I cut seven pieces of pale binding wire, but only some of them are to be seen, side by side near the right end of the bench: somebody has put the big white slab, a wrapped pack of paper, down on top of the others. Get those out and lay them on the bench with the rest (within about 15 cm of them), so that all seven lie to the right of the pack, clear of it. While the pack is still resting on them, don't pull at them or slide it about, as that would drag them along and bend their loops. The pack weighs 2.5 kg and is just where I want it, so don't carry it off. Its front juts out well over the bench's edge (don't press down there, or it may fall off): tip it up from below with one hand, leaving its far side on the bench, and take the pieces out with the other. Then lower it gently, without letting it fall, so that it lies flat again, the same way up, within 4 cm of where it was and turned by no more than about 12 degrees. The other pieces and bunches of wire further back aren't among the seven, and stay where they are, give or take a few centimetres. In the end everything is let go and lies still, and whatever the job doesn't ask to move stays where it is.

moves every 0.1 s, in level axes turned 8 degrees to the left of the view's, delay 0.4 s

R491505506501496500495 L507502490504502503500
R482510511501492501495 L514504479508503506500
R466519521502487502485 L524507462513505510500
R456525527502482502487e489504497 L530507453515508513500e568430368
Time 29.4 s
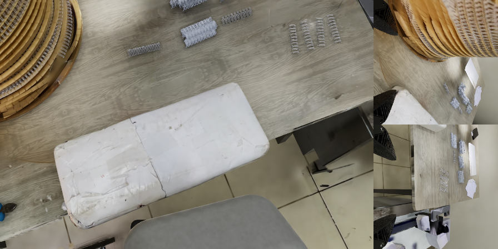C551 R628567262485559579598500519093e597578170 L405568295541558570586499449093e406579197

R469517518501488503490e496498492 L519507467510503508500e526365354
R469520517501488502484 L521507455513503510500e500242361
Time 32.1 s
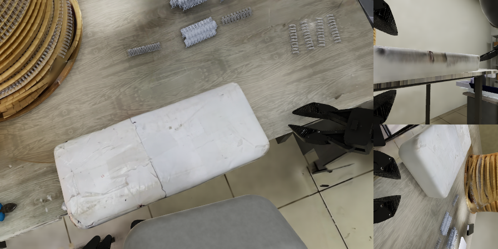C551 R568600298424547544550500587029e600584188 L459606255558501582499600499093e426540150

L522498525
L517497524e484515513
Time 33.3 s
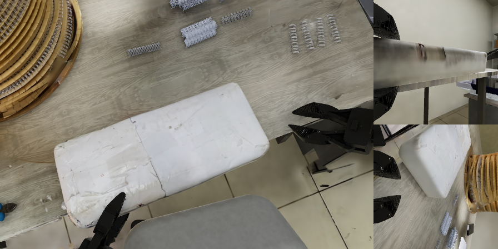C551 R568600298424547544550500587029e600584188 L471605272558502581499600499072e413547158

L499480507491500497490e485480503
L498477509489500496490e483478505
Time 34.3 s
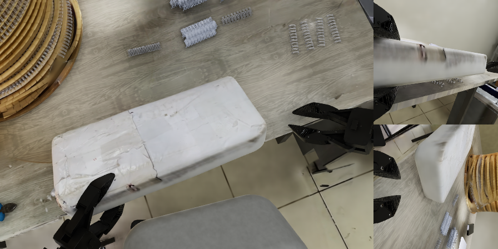C551 R568600298424547544550500587029e600584188 L470592279560530574508590457072e400531163

L496480522489500497490
L496482521491500497490
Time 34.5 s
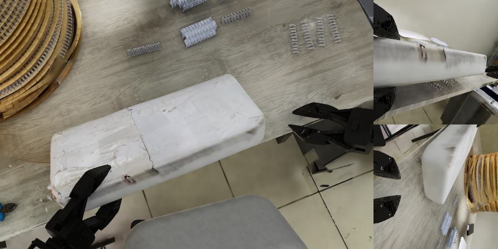C551 R568600298424547544550500587029e600584188 L469589282560537571511584447072e397530165

L496484520492499498490
L496486518494499499490
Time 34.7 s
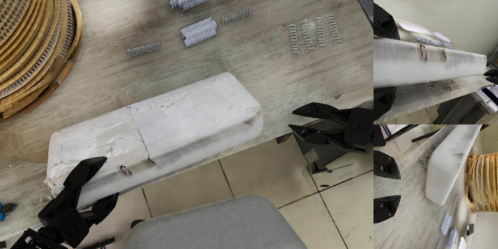C551 R568600298424547544550500587029e600584188 L468586285561543566513577438072e395532167

L496487517495500499490
L496489515497500499490
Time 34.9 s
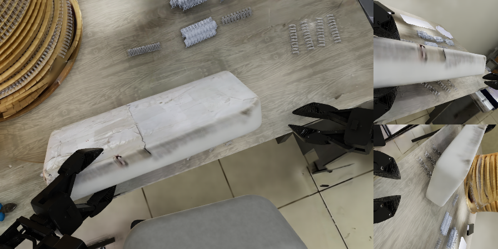C551 R568600298424547544550500587029e600584188 L468583288563548562515570431072e393535171

L497490513499500499490
L498492509
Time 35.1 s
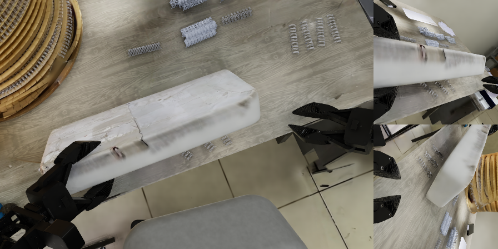C551 R568600298424547544550500587029e600584188 L467582290563551558516565426072e390538175

L498493507
L499493505503499501490
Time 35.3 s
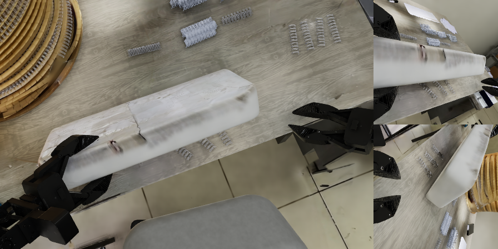C551 R568600298424547544550500587029e600584188 L467581292564553555516561422072e388540178

L499493505503499501490
L499493505503499500490
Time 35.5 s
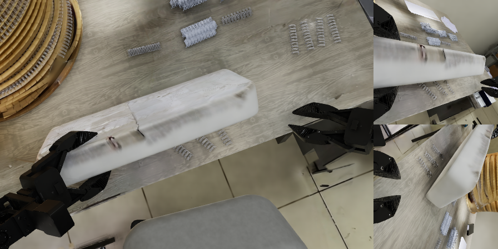C551 R568600298424547544550500587029e600584188 L467580293564554554516560421072e387541180

L499494505503499500490
L499494505
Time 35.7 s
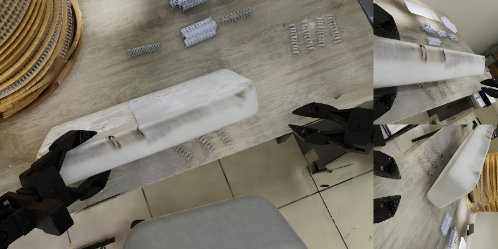C551 R568600298424547544550500587029e600584188 L467580293564554554516560421072e387541180

L501496502
L501496502
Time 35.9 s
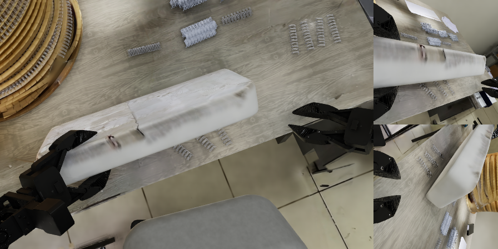C551 R568600298424547544550500587029e600584188 L467580293564554555516560421072e387541180

L501496501
L501497501
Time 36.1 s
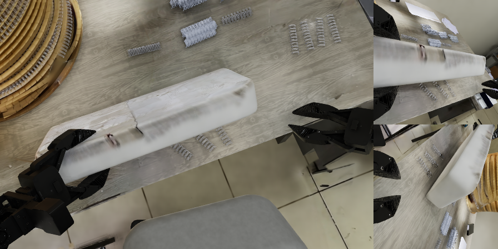C551 R568600298424547544550500587029e600584188 L466580294563554555517560422072e387541180

L501498501
L502498500
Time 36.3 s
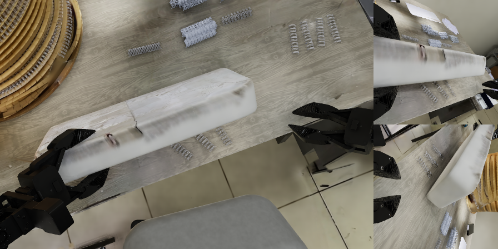C551 R568600298424547544550500587029e600584188 L466580294563554556517561422072e387541180

L502499499
hold
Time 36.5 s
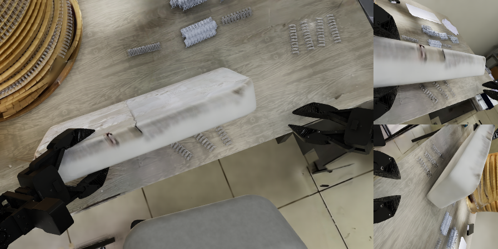C551 R568600298424547544550500587029e600584188 L466580295563553556517561423072e387541180

hold
hold
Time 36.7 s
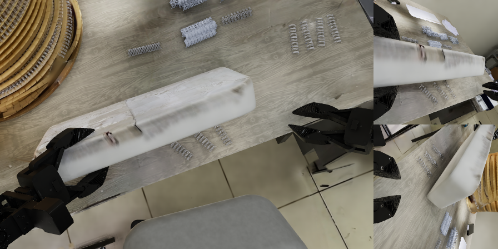C551 R568600298424547544550500587029e599584188 L466579295563553557517562423072e387541180

R491501498500504500500
R482503497500509500500
R467506493501514501500
R458509491500518501500
R451509487500520502500
R449507487500521501500
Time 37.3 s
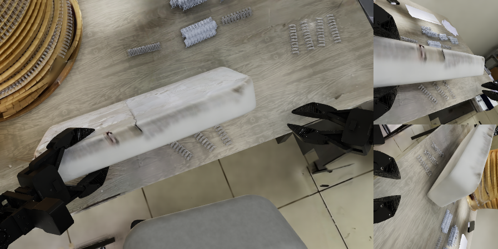C551 R566601299427548549555499583029e596585185 L466579295563553557517562423072e387541180

R450508486499519502500e460487458
R450506487500518503500e471483463
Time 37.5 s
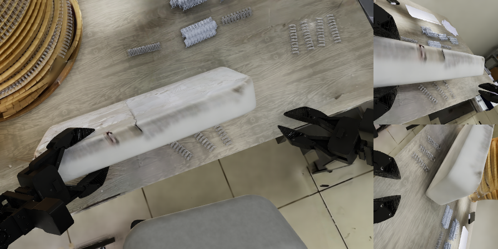C551 R559603298435548559567499574029e587586178 L466579295563553557517562423072e387541180

R462507489499513502500
R470504490499507502500
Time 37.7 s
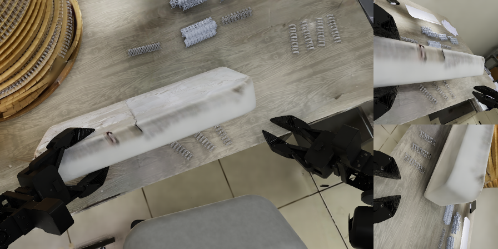C551 R551605297446548569578498562029e578586170 L466579295563553557517562423072e387541180

R487501496500503501500
R493500497e505498497
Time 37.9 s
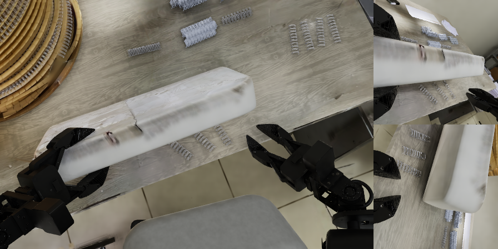C551 R543606296457547577587497550029e571583163 L466579295563553557517562423072e387541180

Re508499500
hold
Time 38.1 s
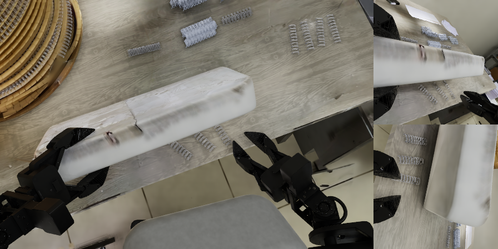C551 R537608294461547579589498545029e567581159 L466579295563553557517562423072e387541180

hold
hold
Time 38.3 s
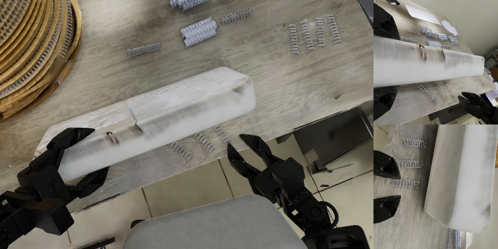C551 R535608293461547579590500545029e567581158 L466579295563553557517562423072e387541180

R496504503500502500500
R492510506500504500500
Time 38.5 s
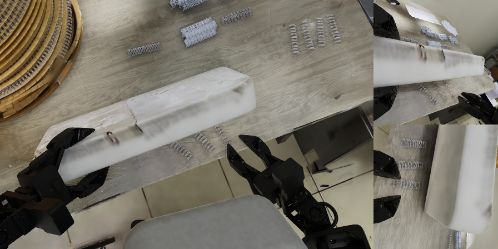C551 R535608293461547579589499545029e568581158 L466579295563553557517562423072e387541180

R488514508500504501500
R488514509500503501500e511506510
R490511510e519507514
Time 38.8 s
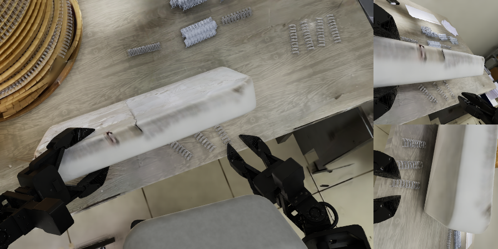C551 R535608294462547580590499544029e568581158 L466579295563553557517562423072e387541180

R493507509
R496503506500500500480
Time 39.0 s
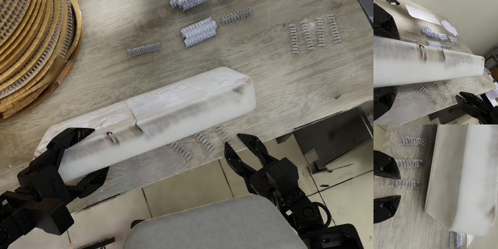C551 R533611295464547581591499541029e567582159 L466579295563553557517562423072e387541180

R498501502500500500480
R499501500499500500485e512501504
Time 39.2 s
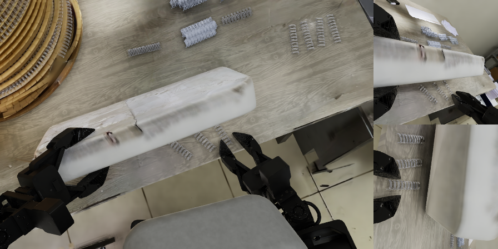C551 R531613297466547581592500539029e569583161 L466579295563553557517562423072e387541180

R500501500499500500493e512500504
R500501500500499499493
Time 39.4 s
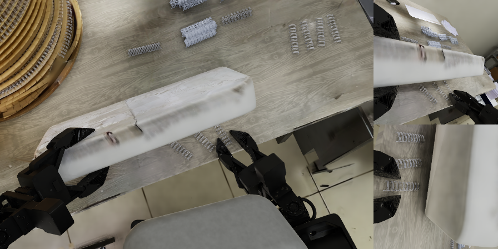C551 R531614299465546582592499539024e570584163 L466579295563553557517562423072e387541180

R500501499500500500493
hold
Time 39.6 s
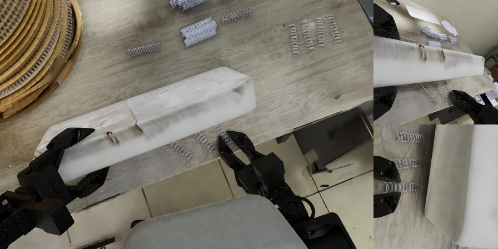C551 R530614299465547581592500539017e571584164 L466579295563553557517562423072e387541180

hold
hold
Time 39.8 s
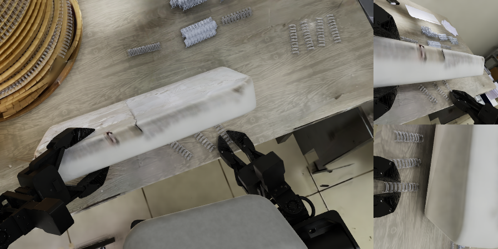C551 R531614299465547581592499540016e573584164 L466579295563553557517562423072e387541180

hold
hold
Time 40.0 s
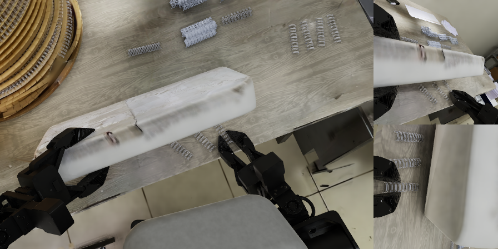C551 R530614299465547581592500540016e572584164 L466579295563553557517562423072e387541180

hold
hold
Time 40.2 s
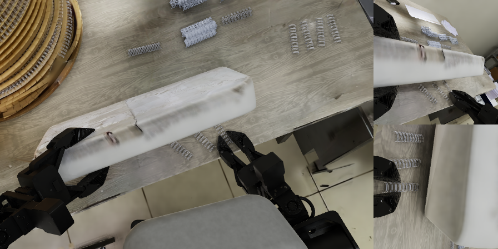C551 R530614299465547581592500539016e573584164 L466579295563553557517562423072e387541180

R509494502
R518487504
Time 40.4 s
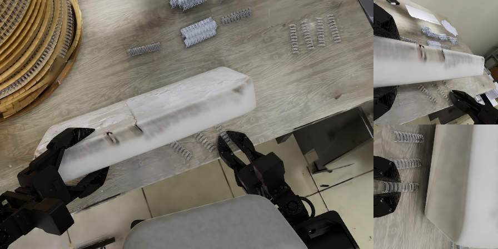C551 R530614299465547581592500539016e573584164 L466579295563553557517562423072e387541180

R541486511
R558488516e524499509
R573493519e528499512
R576493520501502498490
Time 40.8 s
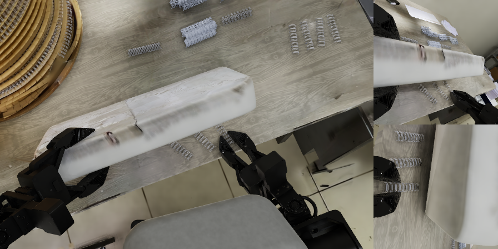C551 R534613299465548580592500540016e574584165 L466579295563553557517562423072e387541180

R575493524501505499490
R574493527501507499490
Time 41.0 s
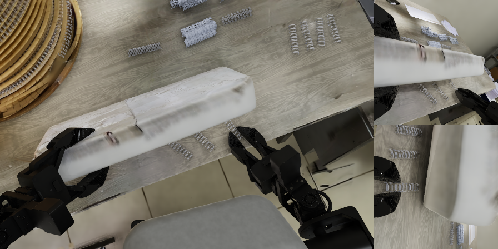C551 R543610301464547580592502540016e578584166 L466579295563553557517562423072e387541180

R571494530501509499490
R569494533502510499490
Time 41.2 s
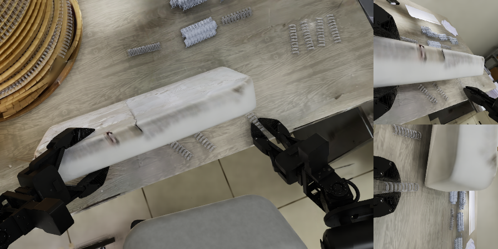C551 R557610304464548580592501540016e583585169 L466579295563553557517562423072e387541180

R566495534502511500490
R566495533501511500490
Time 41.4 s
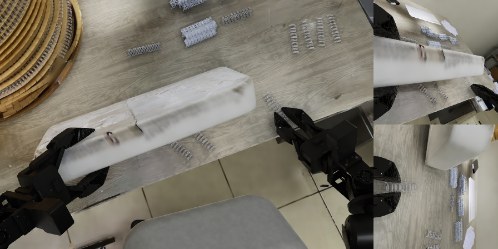C551 R572609309468548582593501536016e586585174 L466579295563553557517562423072e387541180

R552500527501508500490
R540505521501506500490
